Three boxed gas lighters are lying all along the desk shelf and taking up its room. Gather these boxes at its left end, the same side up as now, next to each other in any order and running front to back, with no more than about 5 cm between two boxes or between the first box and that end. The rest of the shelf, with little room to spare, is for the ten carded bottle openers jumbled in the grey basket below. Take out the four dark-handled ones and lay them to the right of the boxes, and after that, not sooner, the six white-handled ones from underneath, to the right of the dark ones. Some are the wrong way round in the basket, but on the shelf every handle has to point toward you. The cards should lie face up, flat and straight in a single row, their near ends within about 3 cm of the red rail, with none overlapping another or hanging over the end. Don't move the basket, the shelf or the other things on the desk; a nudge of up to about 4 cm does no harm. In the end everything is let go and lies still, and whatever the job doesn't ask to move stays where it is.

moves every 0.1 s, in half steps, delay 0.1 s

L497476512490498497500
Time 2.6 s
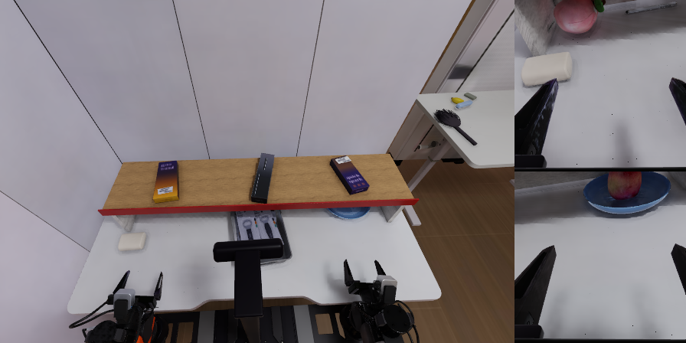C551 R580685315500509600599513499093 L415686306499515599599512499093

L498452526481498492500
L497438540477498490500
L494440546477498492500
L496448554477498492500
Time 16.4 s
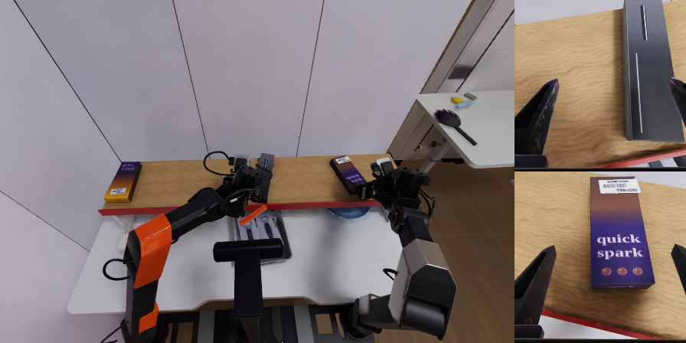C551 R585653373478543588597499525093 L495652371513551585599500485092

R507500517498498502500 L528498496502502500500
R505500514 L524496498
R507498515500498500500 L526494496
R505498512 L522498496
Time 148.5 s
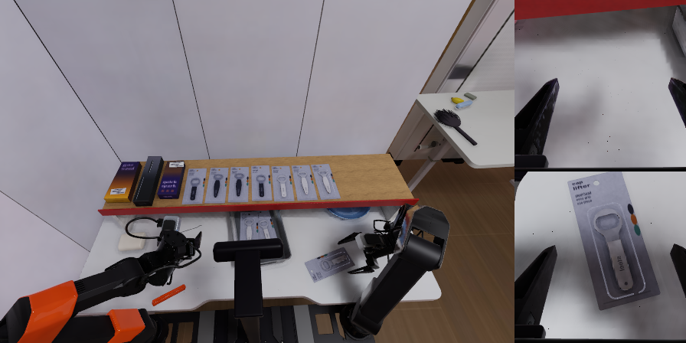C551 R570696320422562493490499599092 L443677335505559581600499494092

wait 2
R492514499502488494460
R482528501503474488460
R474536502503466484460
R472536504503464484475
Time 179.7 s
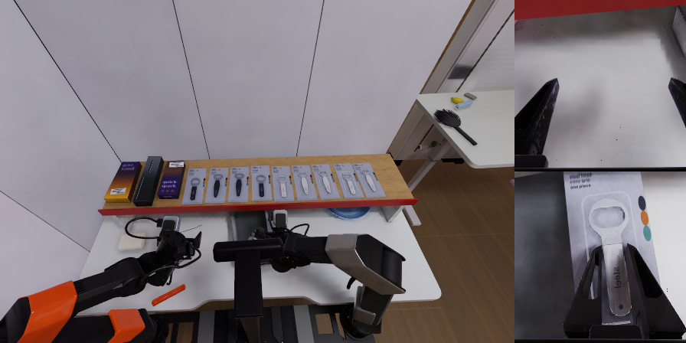C551 R520688339503565576600500497019 L443677335505559581600499494092

R556480448500500502490
R556476450
R558472454
R557466460
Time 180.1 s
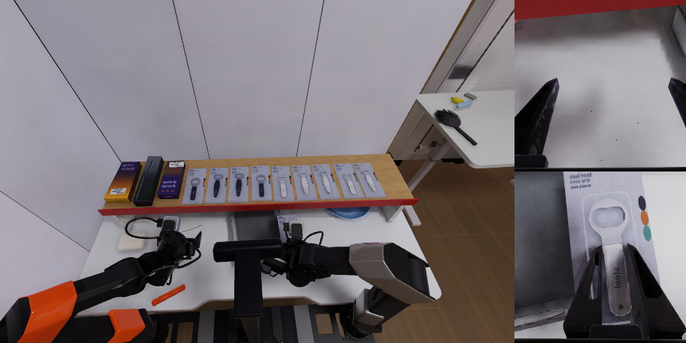C551 R530685331504565576600500496019 L443677335505559581600499494092

R559460467502500502490
R558454477
R558450483
R555444492504500506490
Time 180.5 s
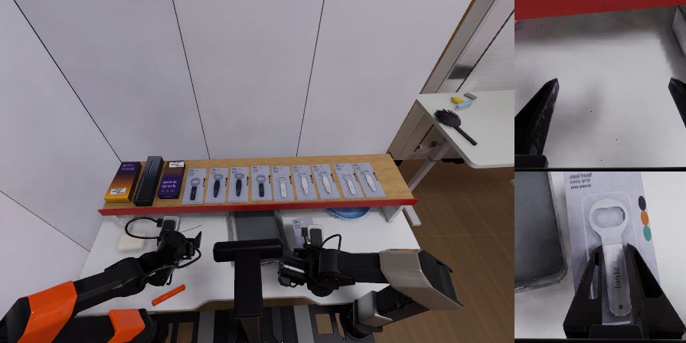C551 R543678325505566575600497496019 L443677335505559581600499494092

R554442496504500506490
R558442505504502506490
R559444509504502506490
R561448517502504506490
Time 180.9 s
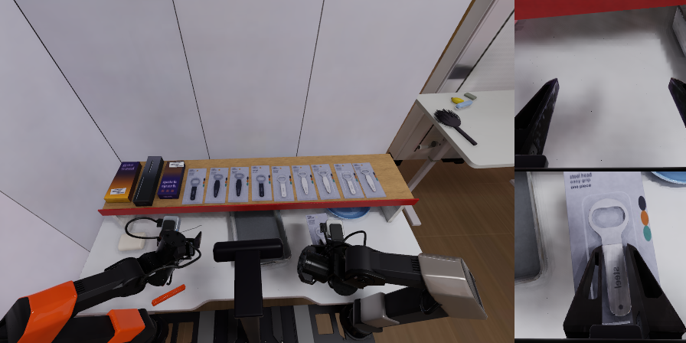C551 R553669325504564576600497497019 L443677335505559581600499494092

R561452521502504506490
R558460527503508508490
R554464526505510510490
R552472528505510508490
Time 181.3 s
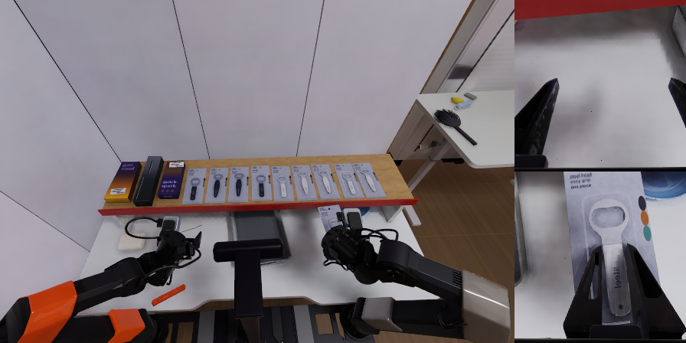C551 R563662329503565576600498498019 L443677335505559581600499494092

R552476530506508504490
R552480530506510504490
R554486528504512502490
R554490530502512502490
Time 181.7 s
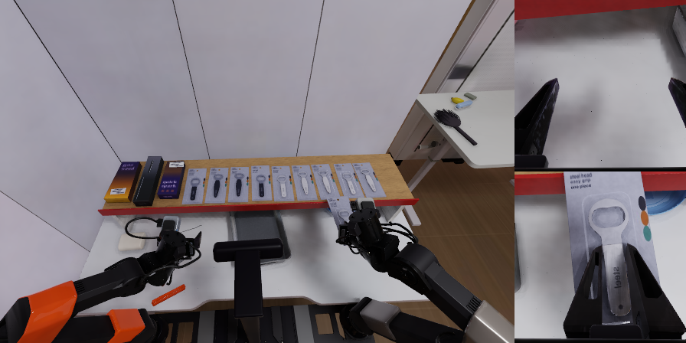C551 R569659334501564577600500499018 L443677335505559581600499494092

R553490534502510502490
R559492541502510500490
R565492545502510500490
R568496550500510500490
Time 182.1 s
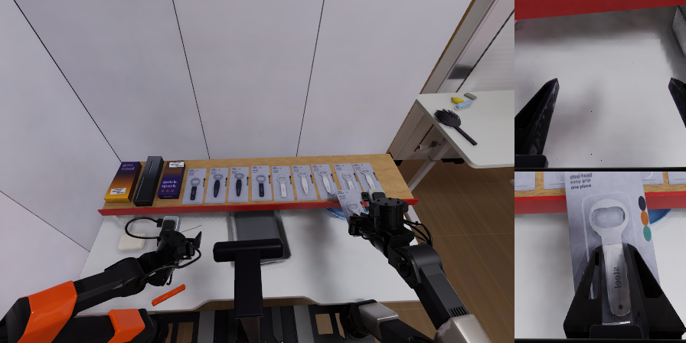C551 R578657341500564577600500499018 L443677335505559581600499494092

R572496554500510500490
R572498556500510500490
R572502556498508500490
R568502556
